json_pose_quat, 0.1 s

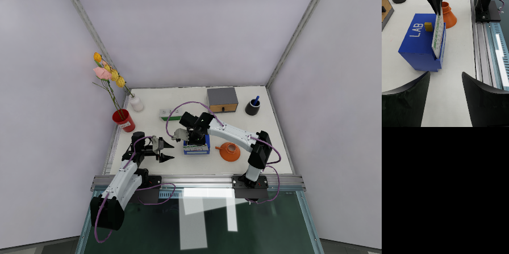R 173 -14 162, -1 24 -97, -100 -1 1, 3. L 141 134 139, 12 -97 -20, -99 -12 -2, 59. Camera -170 0 962, 50 3 -87, 0 -100 -3
{"right": {"position": [0.173, -0.014, 0.162], "rotation": [0.083, -0.706, 0.698, 0.091], "gripper": 0.003}, "left": {"position": [0.141, 0.134, 0.139], "rotation": [0.414, 0.578, -0.518, 0.476], "gripper": 0.059}}

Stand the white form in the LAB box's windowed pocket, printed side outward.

{"right": {"position": [0.176, -0.011, 0.140], "rotation": [0.112, -0.702, 0.693, 0.119], "gripper": 0.000}, "left": {"rotation": [0.413, 0.579, -0.518, 0.476], "gripper": 0.060}}
